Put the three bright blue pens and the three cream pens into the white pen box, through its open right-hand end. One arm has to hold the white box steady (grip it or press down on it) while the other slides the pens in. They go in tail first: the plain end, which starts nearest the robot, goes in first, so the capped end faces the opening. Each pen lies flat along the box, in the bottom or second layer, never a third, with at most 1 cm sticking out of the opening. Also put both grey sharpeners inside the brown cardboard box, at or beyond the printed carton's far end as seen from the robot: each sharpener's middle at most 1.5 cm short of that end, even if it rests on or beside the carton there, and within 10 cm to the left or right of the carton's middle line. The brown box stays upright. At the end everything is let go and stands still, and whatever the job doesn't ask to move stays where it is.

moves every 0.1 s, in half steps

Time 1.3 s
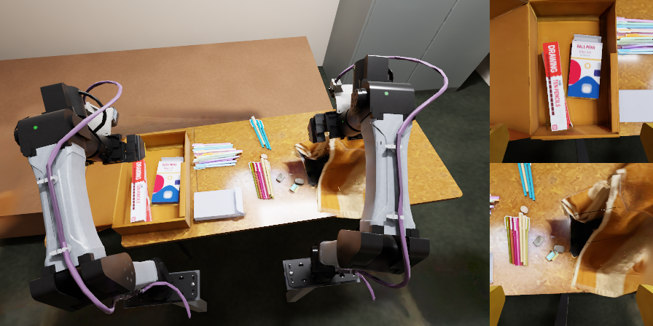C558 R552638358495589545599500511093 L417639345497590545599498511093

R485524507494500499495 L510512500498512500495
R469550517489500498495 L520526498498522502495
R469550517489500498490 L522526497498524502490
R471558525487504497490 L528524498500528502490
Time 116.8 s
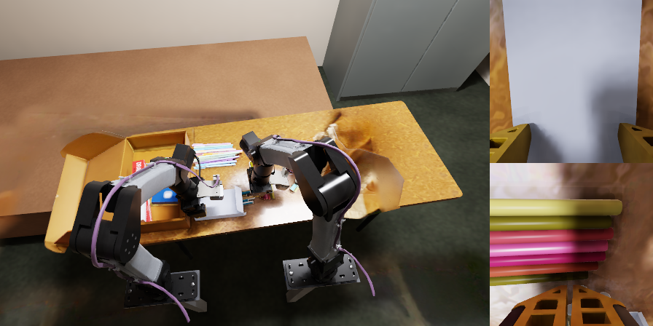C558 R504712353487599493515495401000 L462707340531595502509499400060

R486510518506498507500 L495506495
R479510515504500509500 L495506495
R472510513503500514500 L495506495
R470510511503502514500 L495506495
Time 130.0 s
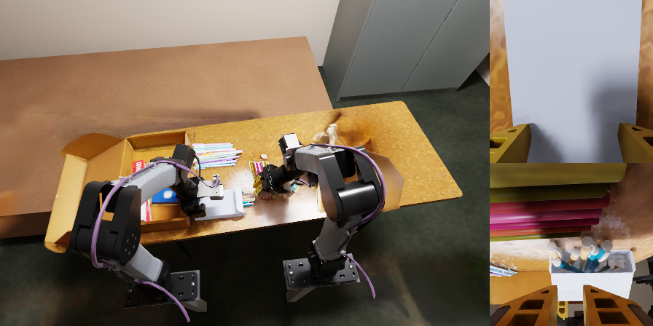C558 R503704351429570492510499400014 L462707340531595502510499400060

L495506495
L495506495
R497504488499498488485 L495506495
R493506477501494477485 L495506495
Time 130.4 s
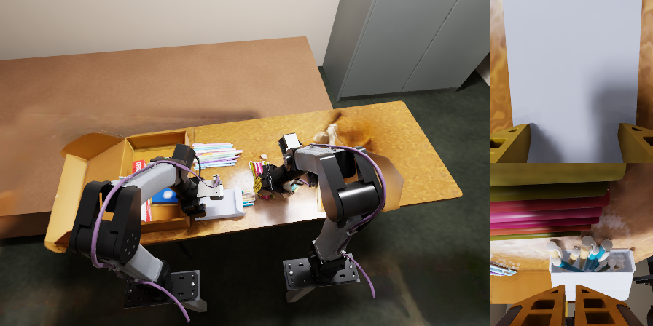C558 R503704351430571493511500401002 L462707340531595502510499400060

R490510465504492462500 L495506495
R491516453503492448500 L495506495
R498522447501496440500 L495506495
R507528449501500434500 L495506495
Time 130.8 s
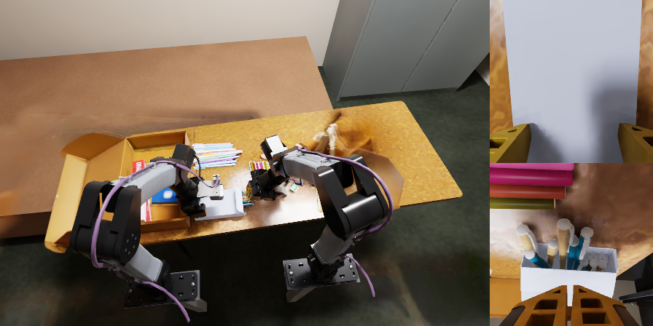C558 R497703344444583491521503402000 L462707340531595502510499400060

R513534458502502438500 L495506495
R518536469503502442500 L495506495
R519538485506504454500 L495506495
R520540498506504462500 L495506495
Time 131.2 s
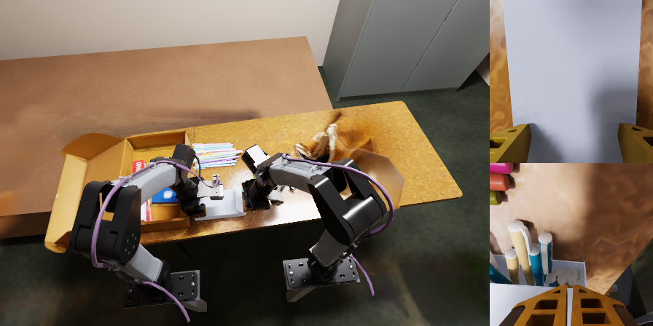C558 R496707337463592490526500403000 L462707340531595502510499400060

R520532506504506470500 L495506495
R518536508501506477500 L495506495
R516536509500506484500 L495506495
R512532508501506485500 L495506495
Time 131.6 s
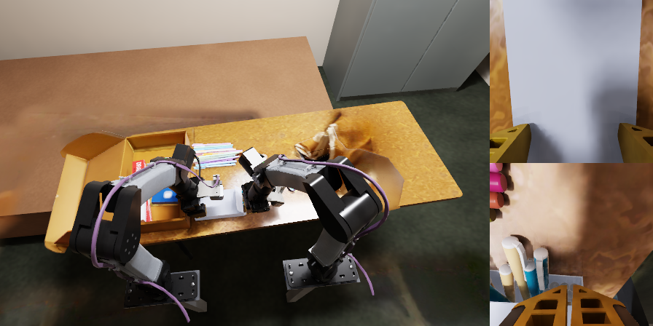C558 R497710337468594491525499403000 L462707340531595502510499400060

R511530512501506487500 L495506495
R512528516501508487500 L495506495
R510526518501508487500 L495506495
R511522522501508487500 L495506495
